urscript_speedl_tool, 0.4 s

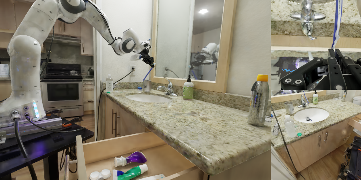R 141 -51 1123, 61 70 36, -50 -2 87, 7. Camera 192, 0 14 99, 100 -3 0

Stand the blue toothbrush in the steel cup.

speedl(in_tool([-0.123, 0.221, 0.037, -0.27, -0.50, -0.18]), a=5)
rq_move(254)
